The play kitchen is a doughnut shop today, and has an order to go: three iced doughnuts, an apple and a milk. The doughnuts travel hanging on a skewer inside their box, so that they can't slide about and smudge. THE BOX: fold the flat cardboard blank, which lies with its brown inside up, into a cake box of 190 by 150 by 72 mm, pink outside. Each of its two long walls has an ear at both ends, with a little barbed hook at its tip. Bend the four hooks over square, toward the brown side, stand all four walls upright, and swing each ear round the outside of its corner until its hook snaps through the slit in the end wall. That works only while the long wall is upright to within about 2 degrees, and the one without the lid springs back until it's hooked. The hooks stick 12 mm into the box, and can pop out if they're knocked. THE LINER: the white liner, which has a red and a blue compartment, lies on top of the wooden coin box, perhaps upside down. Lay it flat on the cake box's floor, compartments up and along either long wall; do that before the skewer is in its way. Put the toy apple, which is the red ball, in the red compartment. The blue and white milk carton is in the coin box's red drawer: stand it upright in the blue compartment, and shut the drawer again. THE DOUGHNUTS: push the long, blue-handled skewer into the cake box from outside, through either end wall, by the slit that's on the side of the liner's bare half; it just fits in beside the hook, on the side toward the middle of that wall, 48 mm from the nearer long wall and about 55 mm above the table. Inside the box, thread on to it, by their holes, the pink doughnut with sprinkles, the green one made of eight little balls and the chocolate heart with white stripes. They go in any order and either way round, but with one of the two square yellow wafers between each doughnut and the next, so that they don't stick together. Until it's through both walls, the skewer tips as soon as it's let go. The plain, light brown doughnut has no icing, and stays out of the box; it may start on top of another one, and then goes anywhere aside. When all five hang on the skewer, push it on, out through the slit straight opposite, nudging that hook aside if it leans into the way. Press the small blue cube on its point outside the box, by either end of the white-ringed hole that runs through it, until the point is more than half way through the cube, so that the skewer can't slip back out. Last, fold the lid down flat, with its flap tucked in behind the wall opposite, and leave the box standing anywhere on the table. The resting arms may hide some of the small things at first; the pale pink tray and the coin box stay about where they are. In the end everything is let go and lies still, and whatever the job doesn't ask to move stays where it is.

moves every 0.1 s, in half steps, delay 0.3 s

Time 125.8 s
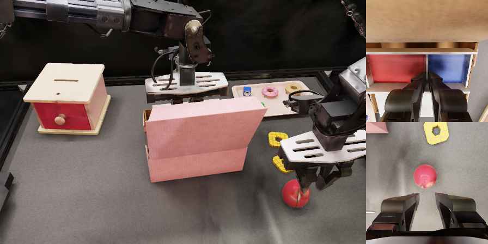C543 R557614328499600500401499484025 L502608359501600502401501484003

hold
L502508500
L502516499
L502534499
L500552498
L495570497
L492580498496500507498
L491580496496500507498
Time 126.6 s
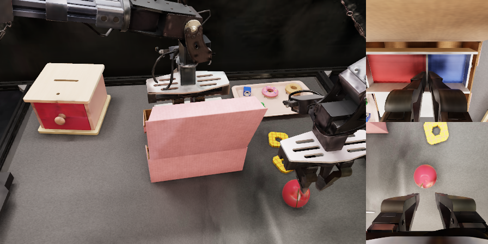C543 R557614328499600500401499484025 L503608360503600502401504484003

L491574496496500507498
L490562498497500505498
L490556498497500505498
L488550497497500505498
L488548497496500507498
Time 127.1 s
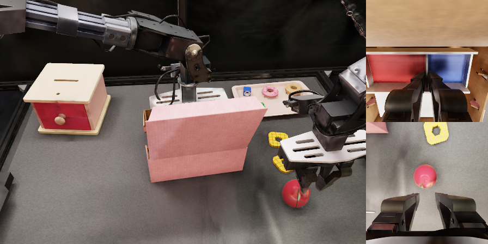C543 R557614328499600500401499484025 L504619360504600502401504485003

L488544499498498508498
L488544499498500508498
L488544499498500508498
L486542497497500505498
L486536497497500505498
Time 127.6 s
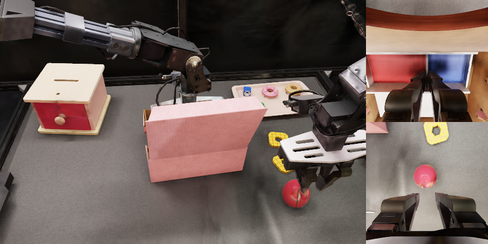C543 R557614328499600500401499484025 L504623360504600502401504485003

L486530497497500505498
L486528497496498507498
L486528499496498507498
L486528499496500507498
L488526499499500506498
